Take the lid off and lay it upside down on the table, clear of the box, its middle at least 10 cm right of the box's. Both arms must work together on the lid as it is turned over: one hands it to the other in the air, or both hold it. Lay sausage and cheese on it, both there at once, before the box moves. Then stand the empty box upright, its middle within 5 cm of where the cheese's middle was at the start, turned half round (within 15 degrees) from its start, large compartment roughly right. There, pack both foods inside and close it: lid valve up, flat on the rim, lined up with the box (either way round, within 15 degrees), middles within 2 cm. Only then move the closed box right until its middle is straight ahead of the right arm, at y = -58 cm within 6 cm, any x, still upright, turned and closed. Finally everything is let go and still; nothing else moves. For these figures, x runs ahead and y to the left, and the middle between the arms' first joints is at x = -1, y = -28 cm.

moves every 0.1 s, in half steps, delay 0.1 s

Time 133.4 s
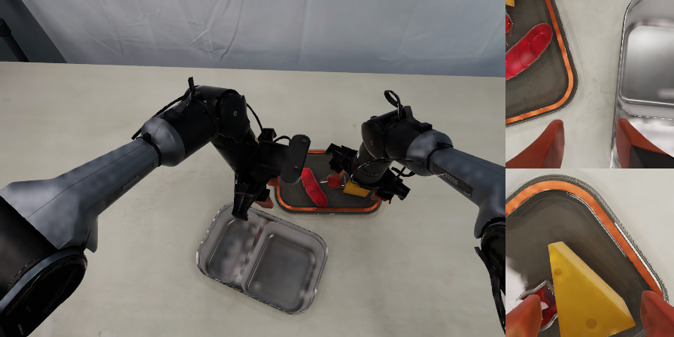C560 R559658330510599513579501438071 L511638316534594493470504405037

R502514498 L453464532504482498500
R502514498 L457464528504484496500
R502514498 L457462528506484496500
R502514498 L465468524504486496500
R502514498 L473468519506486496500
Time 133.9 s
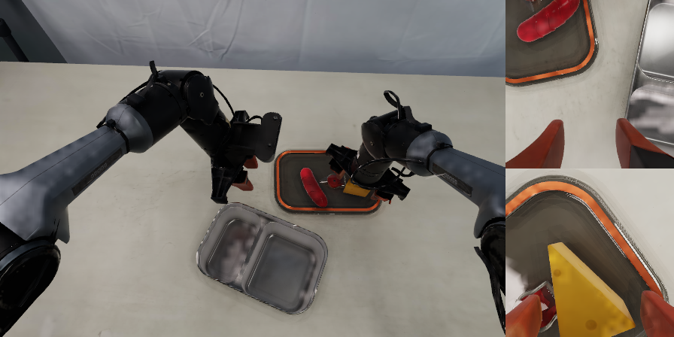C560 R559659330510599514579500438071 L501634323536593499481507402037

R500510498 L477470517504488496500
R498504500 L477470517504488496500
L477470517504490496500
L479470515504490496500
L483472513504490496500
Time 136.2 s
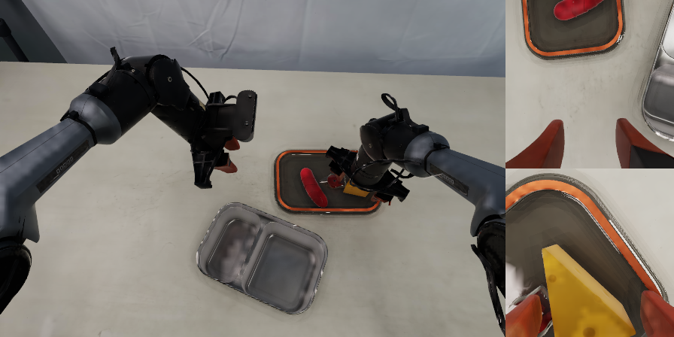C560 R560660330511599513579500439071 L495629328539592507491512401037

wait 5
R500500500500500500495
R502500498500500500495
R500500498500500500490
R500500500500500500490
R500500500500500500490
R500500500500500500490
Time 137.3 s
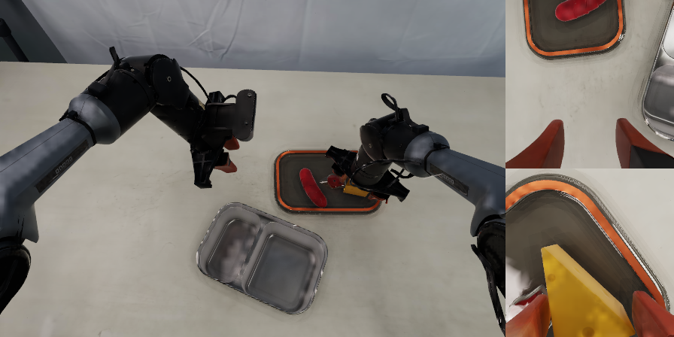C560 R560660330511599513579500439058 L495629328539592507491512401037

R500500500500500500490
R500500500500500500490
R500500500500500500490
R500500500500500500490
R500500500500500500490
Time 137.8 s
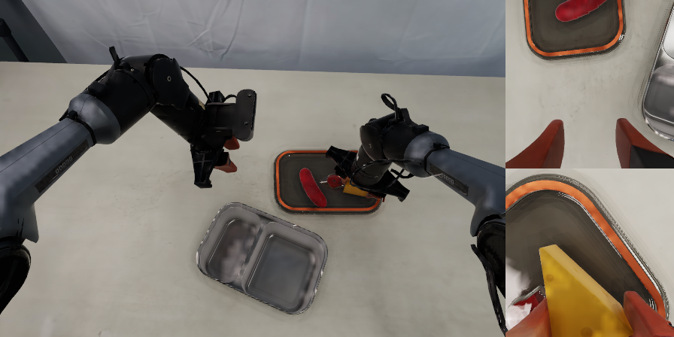C560 R560660330511599513579499439047 L495629328539592508491512401037

R500500500500500500495
R500500500500500500495
R498474498500502500495
R496448496500502500505
R487430489
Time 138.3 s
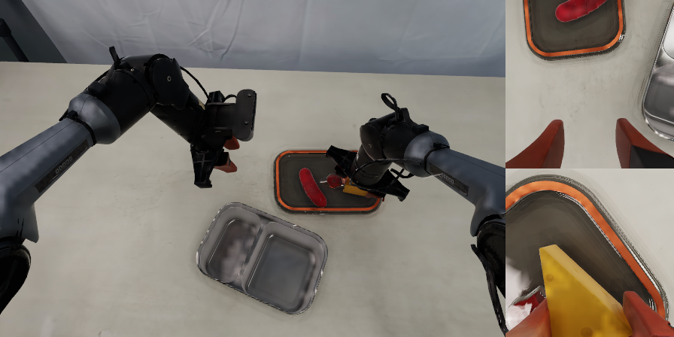C560 R560658330511599513579499438046 L495629328539592508491512401037

R477420477
R479442479
R487466485
R496484492
R498488494
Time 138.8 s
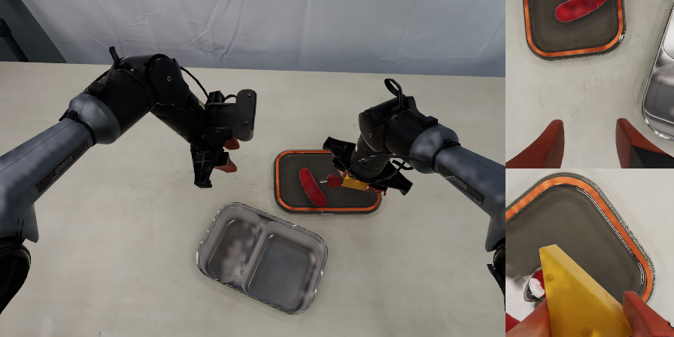C560 R557650328512598514579499439046 L495629328539592508491512401037

R498488496
R498488496
R498488496
R498490496
R498490496
R498490496
R498490496
R498490496
R498492496
R498492496
R498492496
R498492496
R498492496
R498492496
R498494498
hold
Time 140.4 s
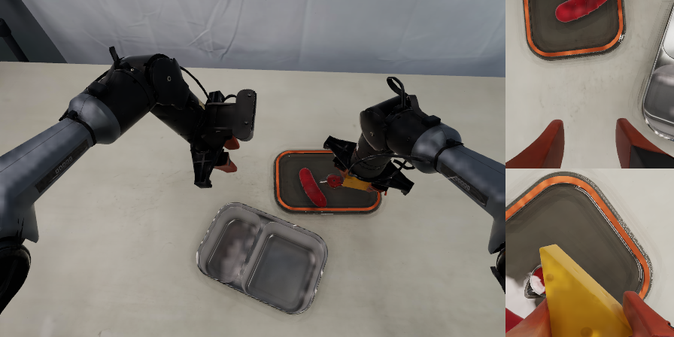C560 R557648328511598514579499439046 L495629328539592508491512401037

hold
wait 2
R490490492500502502500
R481484485
R463476470
R446472457498502500500
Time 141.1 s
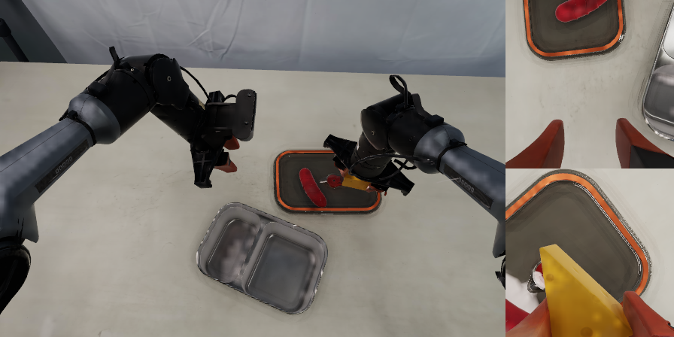C560 R555646327510598514578500437046 L495629328539592508491512401037

R437476445
R437482439
R439488437
R441488437
R443490437
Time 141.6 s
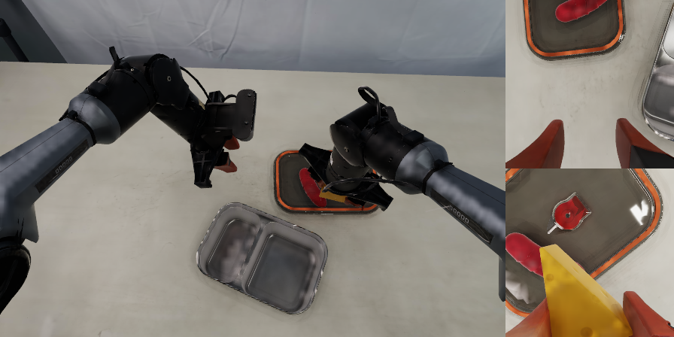C560 R541640317510599514577501437046 L495629328539592508491512401037

R447490436
R449494434500498496500
R451494432
R453496432500494496500
R455498432500494496500
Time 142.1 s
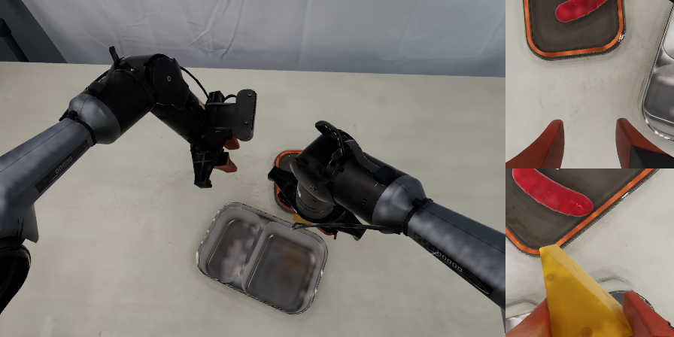C560 R528637304509599514578502437046 L495629328539592508491512401037

R457504430500492496500
R459508430500494496500
R465518432500494496500
R469528435500494496500
R478544453502494496500
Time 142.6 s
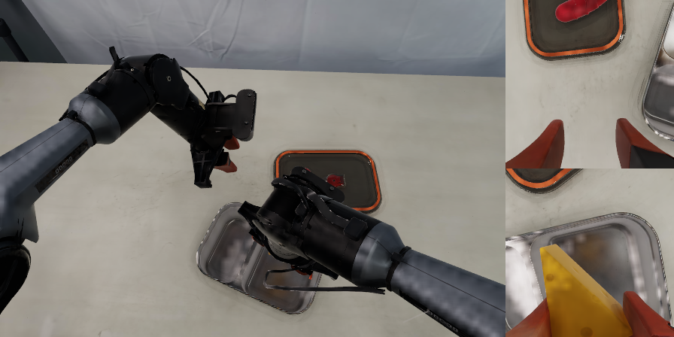C560 R517638289508599513580501441046 L495629328539592508491512401037

R484556469502494498500
R489566486502496498500
R496572498
R500570502
R502550502
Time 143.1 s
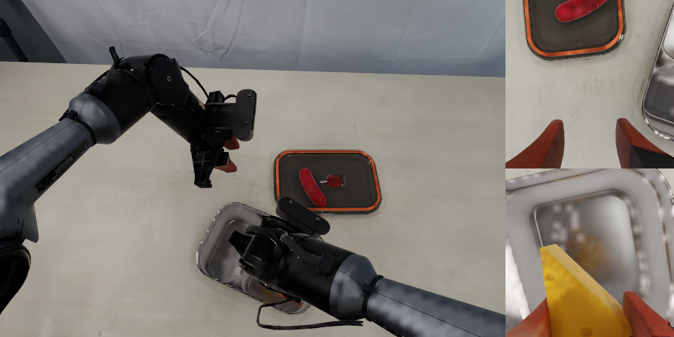C560 R514648283509599513581500441046 L495629328539592508491512401037

R504544504
R504540504
R504542502502496496500
R504538502502496496500
R504534502502496496500
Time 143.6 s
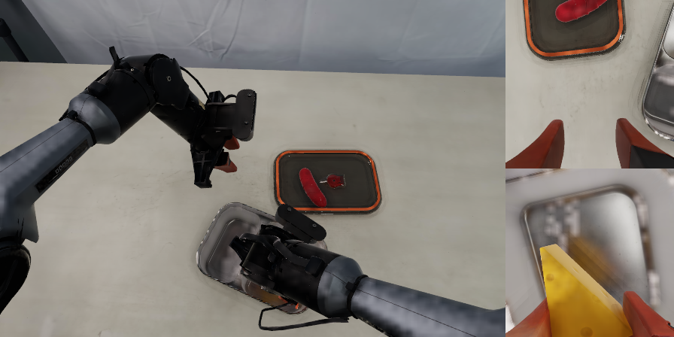C560 R514654283509599514581501441046 L495629328539592508491512401037

R506534502
R506534500
R506534500
R506528500
R506520500
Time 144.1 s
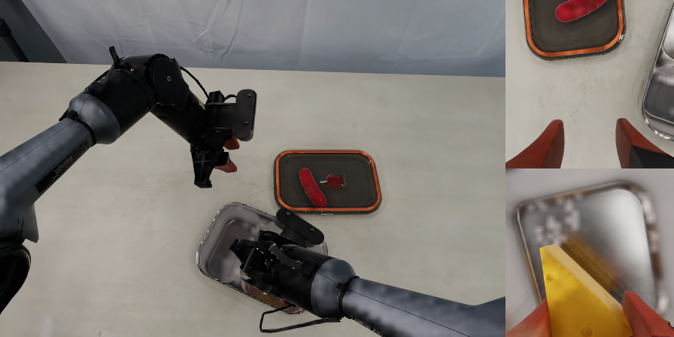C560 R514658283509599514581501441046 L495629328539592508491512401037

R506516500
R506516500
R506516500
R506516500
R506516500
R506516500500496496500
R506512500
R504506500
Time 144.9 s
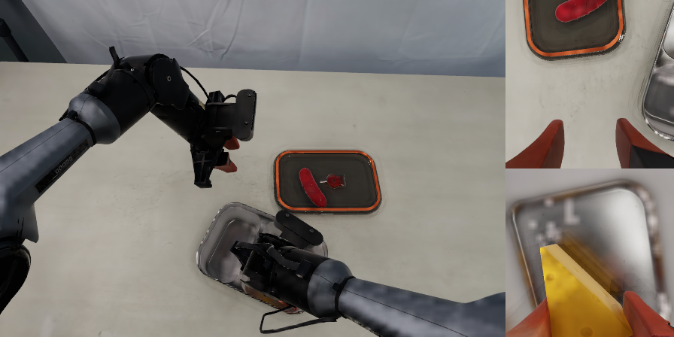C560 R515659283510599514581500442046 L495629328539592508491512401037

R502504500
R502504500
R502504500
R502504500
R502504500
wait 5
R500500500500500500515
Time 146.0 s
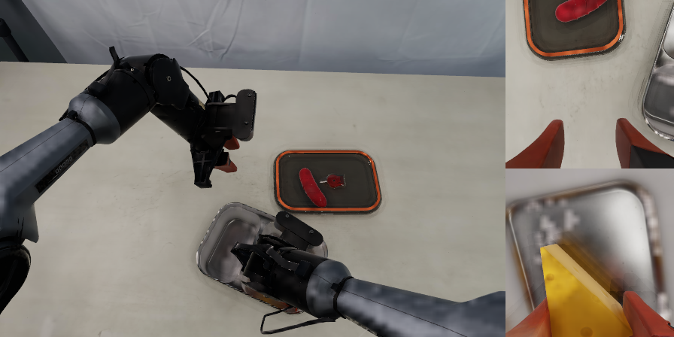C560 R515660283510598514582500442046 L495629328539592508491512401037

R500500500500500500515
R500500500500500500509
hold
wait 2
R500486500 L490494508498494496500
R500474500 L481488515498488492500
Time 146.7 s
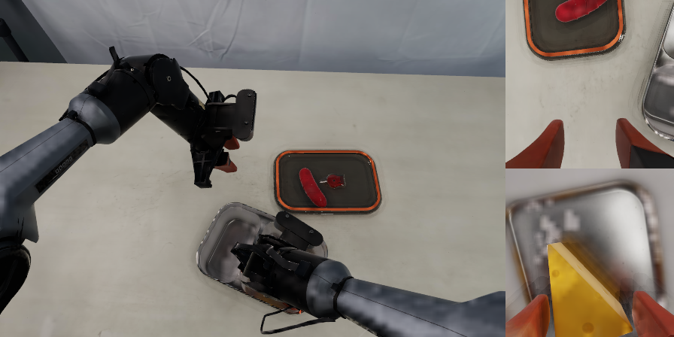C560 R515660283510598514582500442060 L495629328539592508491512401037

R500454502 L469478524495482486500
R498434502 L463472530495476480500
R500416506500496500500 L454468534493470476500
R502408506498494500500 L448466539493468474500
R509420518494488500500 L453472532493472476500
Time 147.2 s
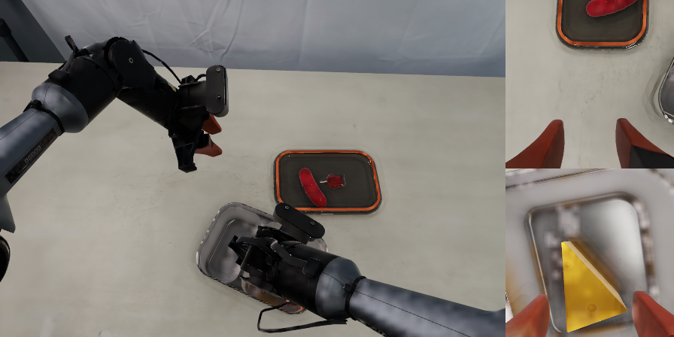C560 R515651284510598516583500444060 L487623335546588513508511401037

R516434531492482498500 L463478524495476480500
R522454551488472499500 L483490511495486488500
R527466563488462499500 L494498502496494492500
R529480571486456499500 L502502496
R532492573486454499500 L504504496
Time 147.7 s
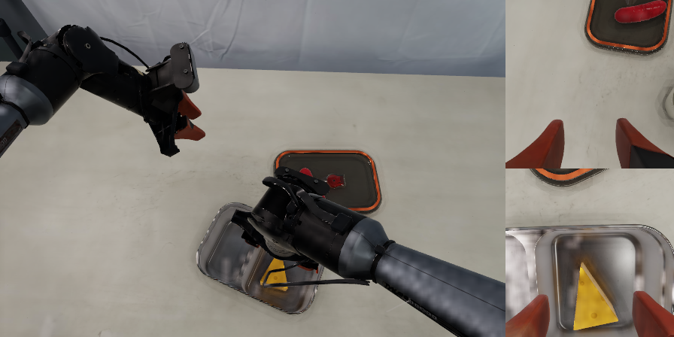C560 R518640296509599512593497463060 L480619339553583518521508403037

R532500573486452499500 L504504496
R534502572488452501500 L504506496
R534504572488450503500 L504506496
R536506574490450504500 L504506496
R536510572490450504500 L504506496
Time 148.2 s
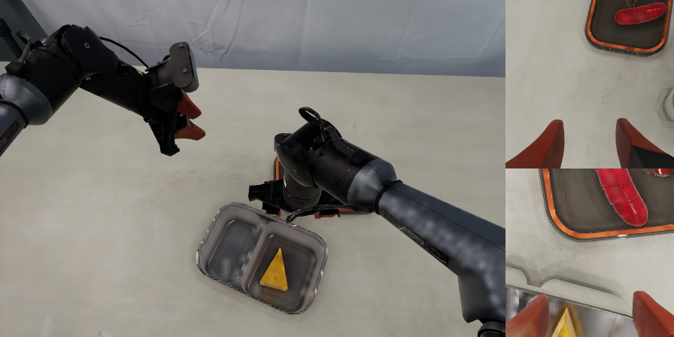C560 R525642310506599508600494494060 L480619339553583518521508403037

R533514566490452504500 L504506496
R524510545492466504500 L502506496
R520510537494472504500 L502504498
R516508533494474504500
R516510533494476504500
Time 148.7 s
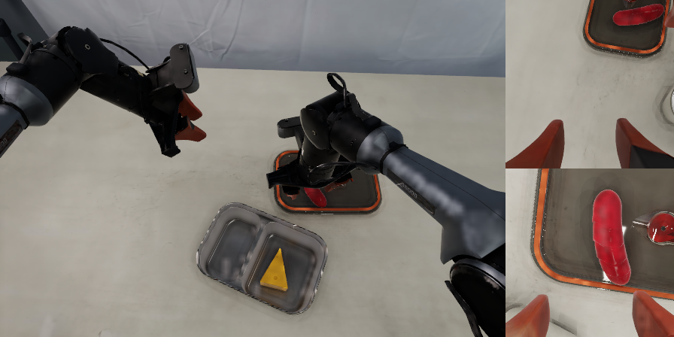C560 R531646322504600504598496521060 L481620339554583517521506403037

R513508525496480504500
R511506519496484504500
R509504516496488504500
R507502516496490504500
R507502516496490504500
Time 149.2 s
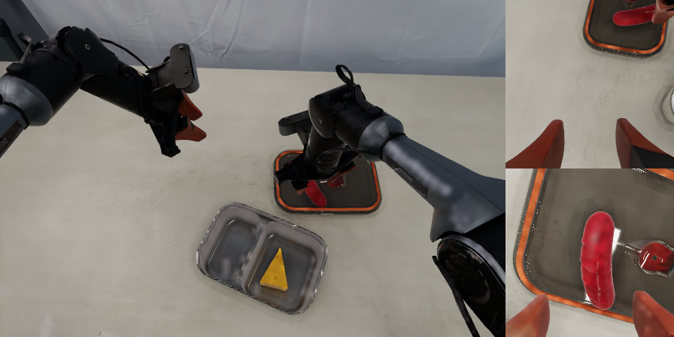C560 R534649327503600502594497535060 L481620339554583517521506403037

R507502514496490504500
R507502514498490504500
R504500510498494504500
R500496506
R498492504
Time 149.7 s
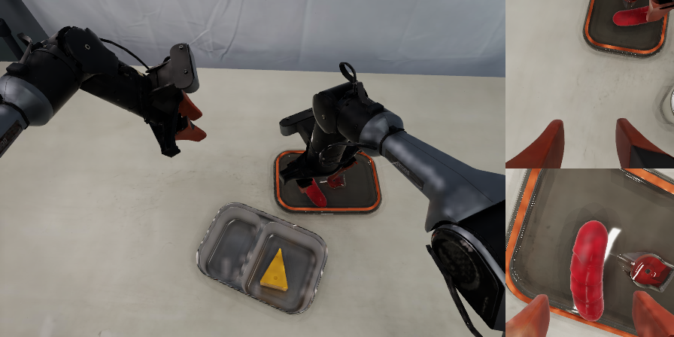C560 R536651329503600501591497541060 L481620339554583517521506403037

R496492504
R498492504
R498492502
R498492502
R498492502
R498492502
R498492502
R498492502
R498492502
R498494500
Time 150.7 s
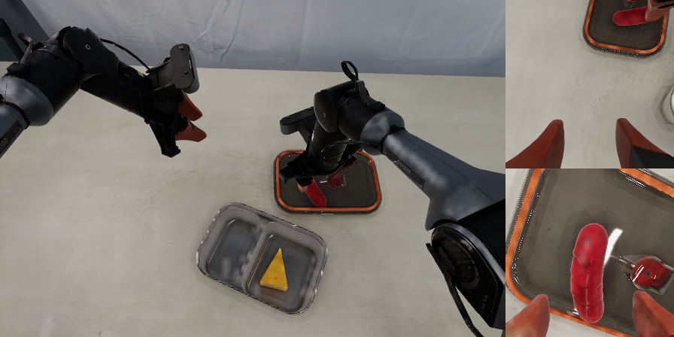C560 R535650329501600501591499541060 L481620339554583517521506402037

R500496500
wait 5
R496516502500504502500
R494532502500508502500
R494534502500508500500
R496540502500508500500
R496536502500506500500
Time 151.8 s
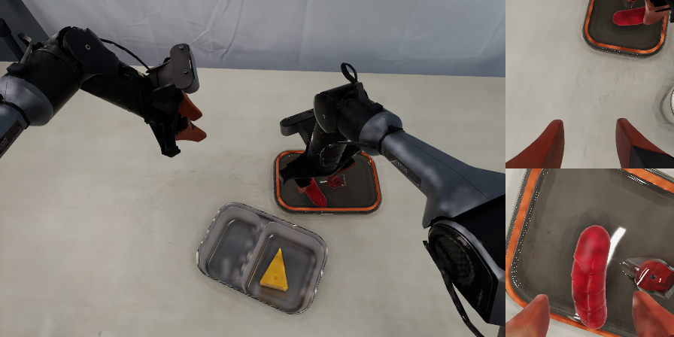C560 R535654329500600499592500538060 L481620339554583517521506402037

R496536502
R496532500
R496530500502504500500
R494526500
R494526500
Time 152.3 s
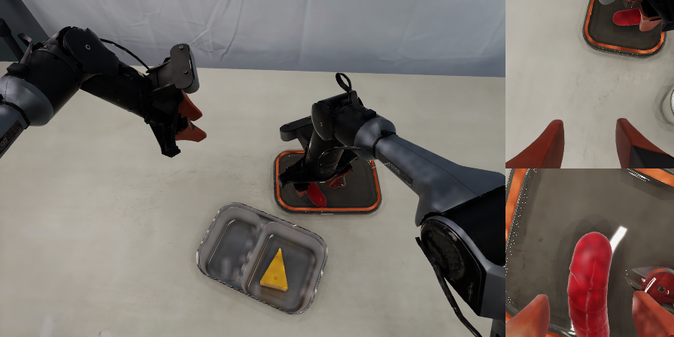C560 R535658329500600499593500537060 L481620339554583517521506402037

R494526498500504500500
R494522498
R494516498
R494512498
R494508498
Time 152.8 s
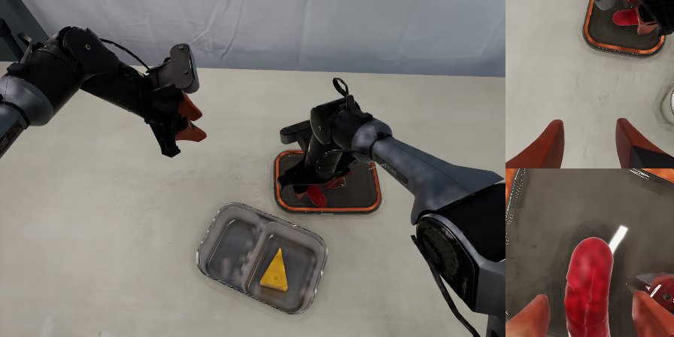C560 R535661330501600499593500536060 L481620339554583517521506402037

R494508498
R494508498
R494508498
R494508498
R494508498
R496506498
R498504498
